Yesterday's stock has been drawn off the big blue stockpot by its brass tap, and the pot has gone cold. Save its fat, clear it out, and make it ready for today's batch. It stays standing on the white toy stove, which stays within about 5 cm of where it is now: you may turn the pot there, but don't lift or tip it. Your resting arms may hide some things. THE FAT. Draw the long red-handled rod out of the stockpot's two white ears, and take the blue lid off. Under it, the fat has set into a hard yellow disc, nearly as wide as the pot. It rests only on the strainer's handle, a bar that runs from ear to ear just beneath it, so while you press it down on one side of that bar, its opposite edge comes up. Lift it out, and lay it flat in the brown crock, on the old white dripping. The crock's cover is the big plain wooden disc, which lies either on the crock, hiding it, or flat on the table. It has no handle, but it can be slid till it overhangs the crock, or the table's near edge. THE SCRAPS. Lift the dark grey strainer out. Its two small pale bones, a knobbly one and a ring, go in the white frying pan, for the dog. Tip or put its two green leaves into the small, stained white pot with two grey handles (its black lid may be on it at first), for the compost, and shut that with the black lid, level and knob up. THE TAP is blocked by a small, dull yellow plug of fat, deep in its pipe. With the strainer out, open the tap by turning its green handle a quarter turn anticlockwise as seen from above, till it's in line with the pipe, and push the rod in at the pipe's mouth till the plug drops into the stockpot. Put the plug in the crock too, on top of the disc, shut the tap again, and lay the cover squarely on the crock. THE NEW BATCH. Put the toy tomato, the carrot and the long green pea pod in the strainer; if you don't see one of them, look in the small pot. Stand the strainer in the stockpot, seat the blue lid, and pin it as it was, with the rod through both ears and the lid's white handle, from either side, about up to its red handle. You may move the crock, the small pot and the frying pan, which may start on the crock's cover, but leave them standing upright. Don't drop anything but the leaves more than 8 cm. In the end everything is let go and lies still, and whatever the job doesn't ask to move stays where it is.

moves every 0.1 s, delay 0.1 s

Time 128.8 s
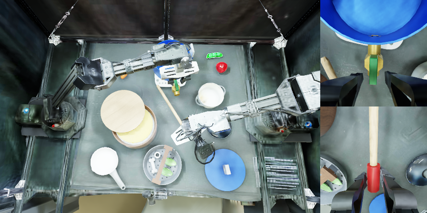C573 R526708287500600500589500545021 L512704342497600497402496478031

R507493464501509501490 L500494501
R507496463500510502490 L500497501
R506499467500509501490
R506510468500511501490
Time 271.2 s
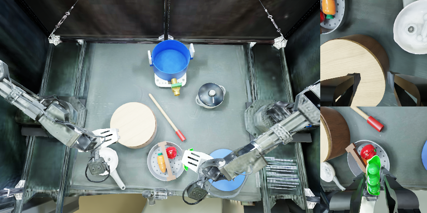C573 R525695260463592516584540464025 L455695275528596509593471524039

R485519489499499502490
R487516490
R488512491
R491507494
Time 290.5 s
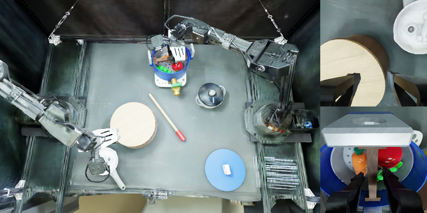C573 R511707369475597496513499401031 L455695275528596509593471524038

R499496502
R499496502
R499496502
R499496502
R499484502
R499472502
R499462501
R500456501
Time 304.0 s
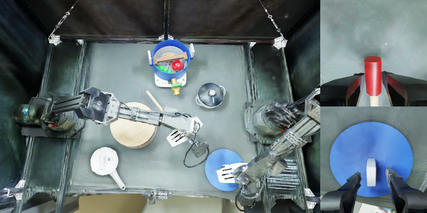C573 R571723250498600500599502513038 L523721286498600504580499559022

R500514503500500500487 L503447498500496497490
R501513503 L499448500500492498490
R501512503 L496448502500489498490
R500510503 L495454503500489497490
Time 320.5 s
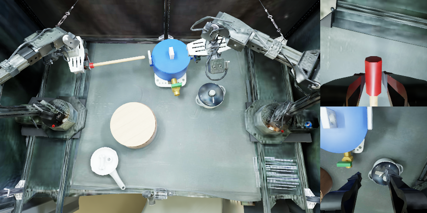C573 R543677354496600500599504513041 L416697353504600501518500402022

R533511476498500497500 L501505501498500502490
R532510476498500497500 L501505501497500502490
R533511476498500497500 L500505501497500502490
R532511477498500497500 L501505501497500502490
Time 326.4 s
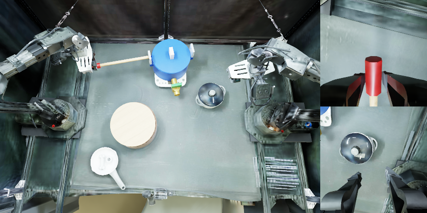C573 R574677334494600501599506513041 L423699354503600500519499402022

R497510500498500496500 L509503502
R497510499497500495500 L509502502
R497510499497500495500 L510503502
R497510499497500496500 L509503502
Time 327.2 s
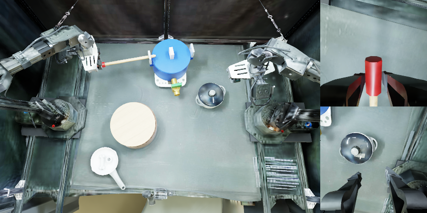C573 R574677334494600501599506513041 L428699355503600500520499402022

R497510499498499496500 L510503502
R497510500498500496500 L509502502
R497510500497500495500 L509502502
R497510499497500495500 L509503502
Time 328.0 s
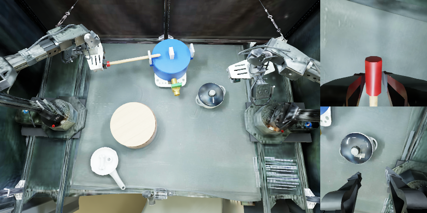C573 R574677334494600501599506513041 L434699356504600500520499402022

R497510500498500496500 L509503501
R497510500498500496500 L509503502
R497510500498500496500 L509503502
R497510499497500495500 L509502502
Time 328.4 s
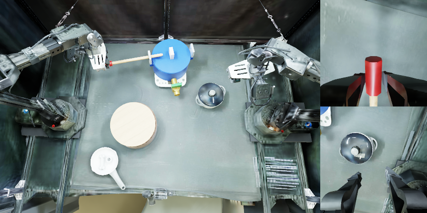C573 R574677334494600501599506513041 L436699356503600500520499402022

R497510499497499495500 L509502502
R497510499497500496500 L509503501
R497509499498500496500 L509503501
R497510500498500495500 L510503501
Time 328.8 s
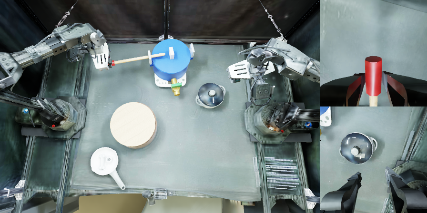C573 R574677334494600501599506513041 L439698356503600500520499402022

R497510500497500495500 L509502502
R497510500497500496500 L509503502
R497509499498500496500 L509503502
R497509500498500496500 L509503501
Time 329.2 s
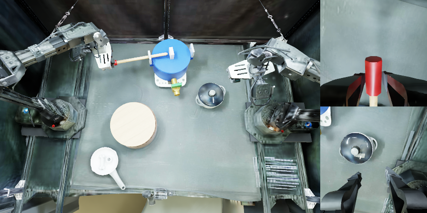C573 R574677333494600501599506513041 L442698357503600500520499402022

R497510500498500495500 L509502501
R497510500497500495500 L509502501
R497510499497499496500 L509503501
R497509499497499496500 L509503501
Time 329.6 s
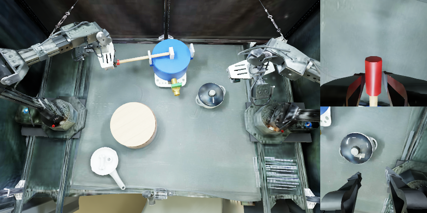C573 R574677334494600501599506513041 L444698357503600500520499402022

R497510500498500496500 L510502502
R497510500498500496500 L509503501
R497510500497499495500 L509503501
R497510499497499495500 L509503501
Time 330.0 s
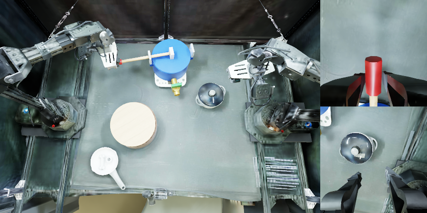C573 R574677333494600501599506513041 L447698358503600500520499402022

R497510500497500496500 L509502502
R497510500498500496500 L509502501
R497510500498500496500 L510502501
R497510500498499495500 L509503501
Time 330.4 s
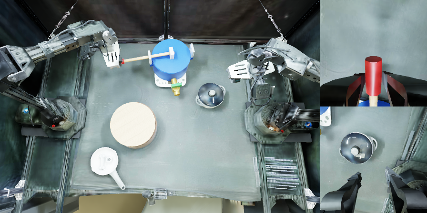C573 R574677333494600501599506513041 L449698358503600500520499402022

R497510499497499495500 L510503501
R497510499497499496500 L510502501
R497510499497500496500 L509502501
R497510500497500496500 L509502501
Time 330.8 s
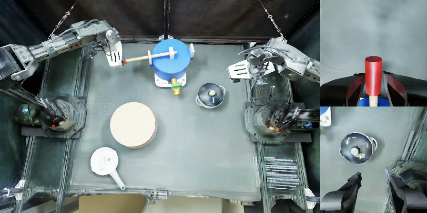C573 R574677333494600501599506513041 L452698359503600500520499402022

R497510500498500495500 L510502501
R497510500498500496500 L509502501
R497510500497500495500 L510502501
R497510500497500496500 L510502500
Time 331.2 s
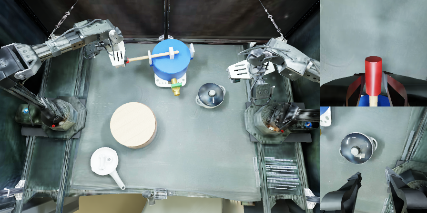C573 R574677333494600501599506513041 L454698359503600500520499402022

R497510500497500496500 L510502500
R497510500498499496500 L510502500
R497510499498499495500 L511502501
R497510500498500495500 L511502500
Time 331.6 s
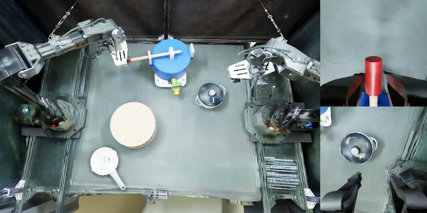C573 R574677333494600501599506513041 L457698360503600500520499402022

R497510499497500495500 L510502500
R497510500497500496500 L510502500
R497510500497500496500 L510501500
R497510500497500496500 L510502500
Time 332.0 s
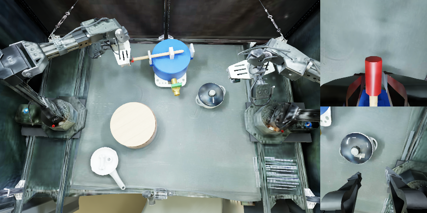C573 R574677333494600501599506513041 L459698360503600500520499402022

R497510500497500496500 L511502500
R497510500498500496500 L511501500
R497510500498500495500 L511501500
R498510500497500495500 L511502500
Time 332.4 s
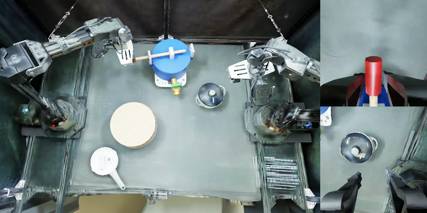C573 R574677333494600501599506513041 L462698361503600499520499402022

R498510500497500495500 L510501500
R497510500497500496500 L510501500
R497510500498499496500 L511501499
R497510500498500496500 L511501500
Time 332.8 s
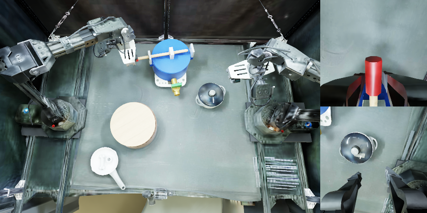C573 R574677333494600501599506513041 L465698361503600499520499402022

R498510500497500495500 L511501500
R498510500497500495500 L512501500
R498510500498500495500 L511501499
R497510501498500496500 L511500499
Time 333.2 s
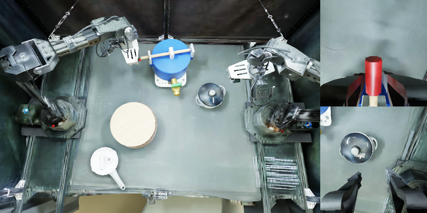C573 R574677333494600501599506513041 L467698362502600499520499402022

R497510500498500496500 L512500500
R497510500497500496500 L511501499
R497510500497500495500 L511500499
R498510500497500495500 L512500499
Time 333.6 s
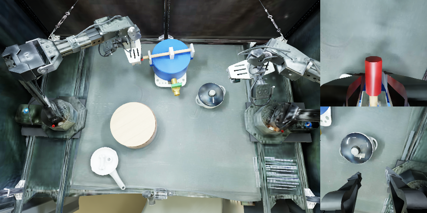C573 R574677333494600501599506513041 L469698362502600499520499402022

R497509500498499496500 L512500499
R497509500498500496500 L513500499
R497510500498500496500 L513500499
R497510500497500495500 L511499498
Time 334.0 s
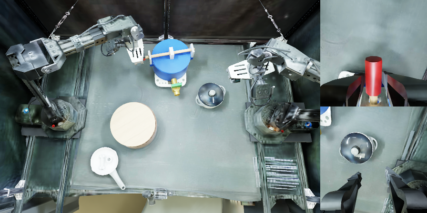C573 R574677333494600501599506513041 L472698363502600499520499402022

R497510500497500496500 L510500498
R497510500498500496500 L511500498
R497510500498500496500 L512499499
R498510500498500495500 L512500498
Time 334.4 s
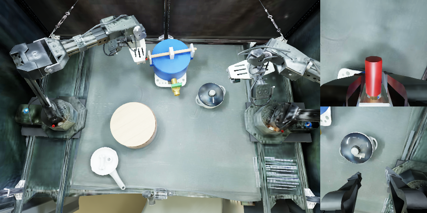C573 R574677333494600501599506513041 L474698363502600499520499402022

R498510500497500495500 L509500498
R497510500497500496500 L507499497
R497510500497500496500 L505500498
R497510500497500496500 L505499497
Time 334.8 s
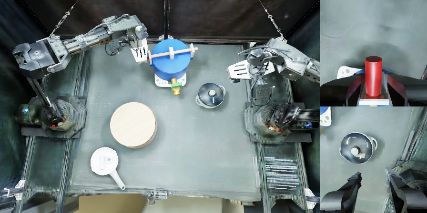C573 R574677333494600501599506513041 L476698363502600499520499402022

R497510500498499496500 L504499497
R497510500498499496500 L504500497
R498510500497500495500 L504500497
R498510500497500495500 L504500497
R498510500498500495500 L504500497
R498509500498500496500 L504500497
R497510500498500496500 L504500498
R497510500497500496500 L503500497
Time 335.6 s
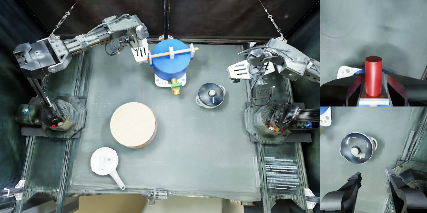C573 R574677333494600501599506513041 L476698363502600499520499402022

R497510500497500496500 L500500500
R498510500497500495500
R497510500498499496500
R497510500498499496500
R498510500498500495500 L500501499500500500523
R498510500497500495500 L500501500500500500523
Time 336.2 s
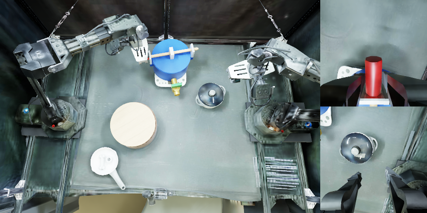C573 R574677333494600501599506513041 L476698363502600499520498402023

R497510500497500496500 L500501500500500500518
R497510500497500496500 L496501502
R497510500497500496500 L495501504
R497510500498499495500 L495500504
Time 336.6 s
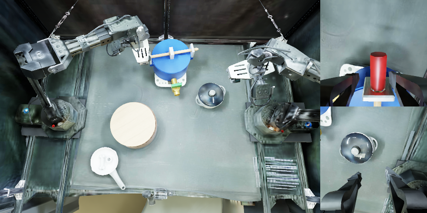C573 R574677333494600501599506513041 L477698362503600499519498402043

R497510500498500495500 L495500504
R497510500497500496500 L495487504
R497510500497500496500 L495475504
R497510500497500496500 L489466500
R498510500498499495500 L483462496
R497510500498499496500 L472472489
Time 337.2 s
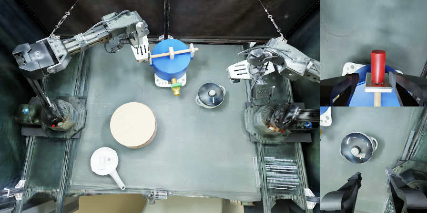C573 R574677333494600501599506513041 L476691362502600498519498402043

R497510500497500496500 L465484484
R497510500497500495500 L460495480
R498510500497500495500 L470499487
R497510500498500496500 L470500486
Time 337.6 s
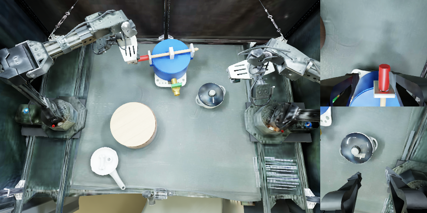C573 R574677333494600501599506513041 L467685356503600499519498402043

R497509501498500496500 L466502483
R497510501498500496500 L460501480
R498510500497500495500 L470502486
R498510500497500495500 L470503486
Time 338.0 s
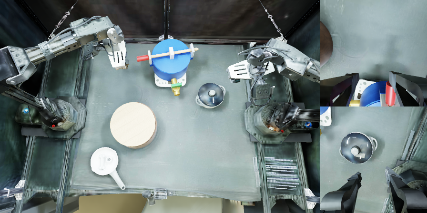C573 R574677333494600501599506513041 L457685350504600499519498402043

R497510500497500495500 L466504483
R497510501498500496500 L461503480
R497509501498500496500 L470504486
R497510500498500496500 L472505488
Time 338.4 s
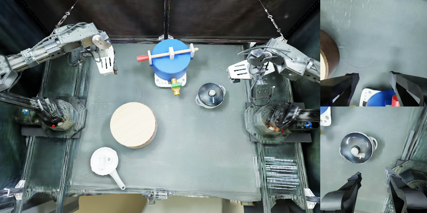C573 R574677333494600501599506513041 L447684343504600499519498402043

R497510500497500495500 L473506488499499503500
R497510500497500495500 L473505488499499503500
R497510500498500496500 L476506490499499503500
R497509501498500496500 L479506492500499503500
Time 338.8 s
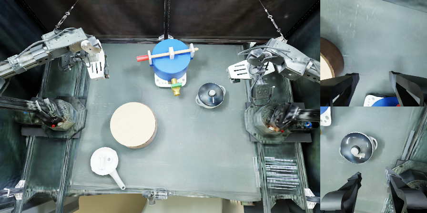C573 R574677333494600501599506513041 L440684339505600499519498402043

R497510500497500496500 L484506495500499503500
R497510500497500495500 L487506496499499503500
R497510500498500496500 L487506496499499503500
R497509500498499496500 L487506496499499503500
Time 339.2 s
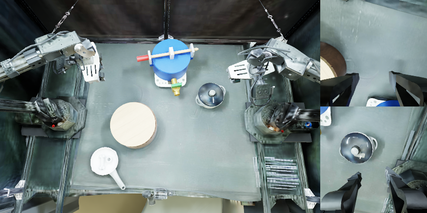C573 R574677333494600501599506513041 L436684337505600500519499402043

R498510500498500496500 L487507497499499504500
R498510500497500495500 L487507497499499504500
R497510500497500495500 L487506497499499503500
R497510501498500496500 L490506498499499503500
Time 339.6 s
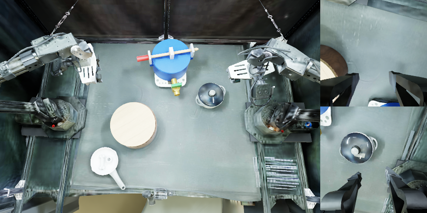C573 R574677333494600501599506513041 L434684335505600500519499402043

R497510501498500496500 L492506500499499503500
R497509501498500496500 L493507501499499504500
R497510500497500495500 L494506502499499504500
R498510500497500495500 L494506501499499504500
R498509500498500496500 L494506502499499503500
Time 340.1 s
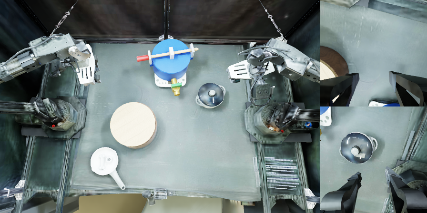C573 R574677333494600501599506513041 L433683334505600499519499402043

R497509501498500496500 L495506502499499503500
R497510501498500496500 L495506502499499503500
R497510500497500495500 L495506502499498503500
R498510500497500495500 L495506502499498503500
R497510500498500496500 L495506502499499503500
R497510501498500496500 L495506502499499503500
R497510500497500496500 L495506502499499503500
R497510500497500495500 L495506502499499503500
R497510500498500495500 L495506502499499503500
R498509500498499496500 L495506502500499503500
R498509500498500496500 L495506502500499503500
R497510500497500496500 L496505502499499503500
R497510500497500495500 L496505502
R497510500497500496500 L496505502
R497510500497499496500 L497505502
R497510500498500496500 L496505502
R497510500498500495500 L496505502
R498510500497500495500 L496505502
R498510500497500495500 L496505502
R486510508497500496500 L496505502
R475510516498500496500 L496505502
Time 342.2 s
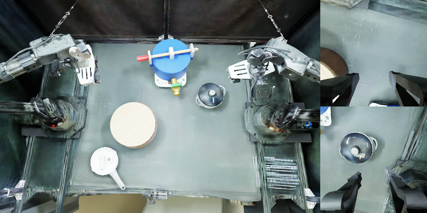C573 R574677334494600501599506513041 L432684334504600499519499402043

R466510522498500496500 L496505502
R463510525498500496500 L496505502
R463509525498500497500 L496505502
R463510526498500497500 L496505502
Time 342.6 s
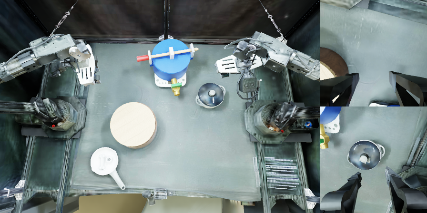C573 R564678340495600500599505513041 L432684334504600499519499402043

R462510526499500497500 L496504502
R462510526499500497500 L497503501
R462510526499500497500
R462511526498500497500
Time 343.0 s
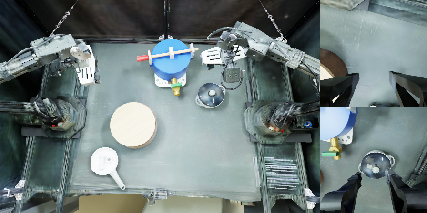C573 R551678348495600500599505513041 L431685335502600499520498402043

R463511526498500497500
R464512526498500497500
R463512526498500497500
R464512526498500497500
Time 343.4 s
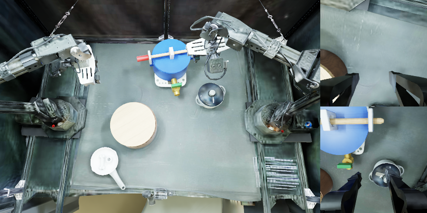C573 R539678357496600500599504513041 L431685335502600499520498402043

R464512525
R464512525
R464512525
R464513525
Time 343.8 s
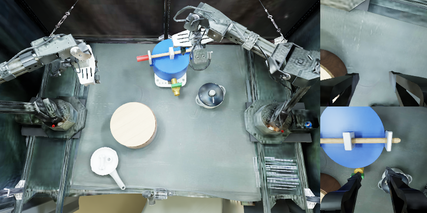C573 R527679366496600499599504513041 L431685335502600499520498402043

R467515522
R472515519
R481514514
R488519508
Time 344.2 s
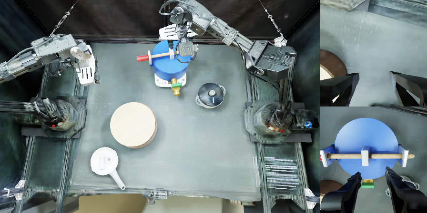C573 R517680373496600499599504513041 L431685335502600498520498402043

R491522504
R493524503
R494522501
R496522500
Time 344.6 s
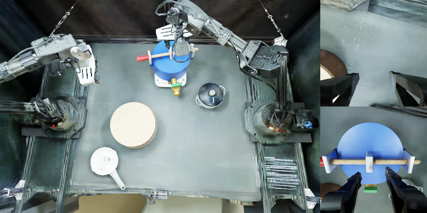C573 R514683375496600499599504513041 L431685335502600498520498402043

R497522499
R498522499499500497500
R498523498499500497500
R498523498499500497500
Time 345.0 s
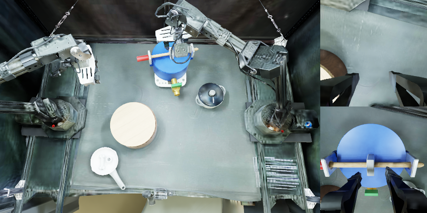C573 R513686375496600499599504513041 L431685335502600498520498402043

R499518498499500497500
R499515498
R499513498
R499513498
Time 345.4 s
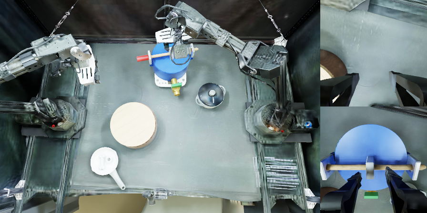C573 R513688375496600500599504513041 L431685335502600498520498402043

R499513497
R499513497
R498512497
R499511498
R499511498
R499511498
R498511498
R499511498
R499511498
R498511498
R498511498
R498511498
R498511498
R498511498
R499511498
R498511498
R498510498
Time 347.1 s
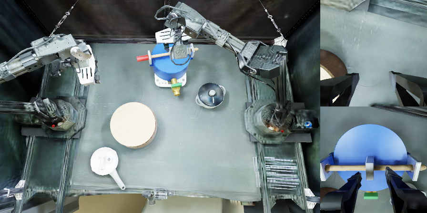C573 R514689375497600499599503513041 L431685335502600498520498402043

R498509498
R498508498
R498508498
R498508498
R498506498
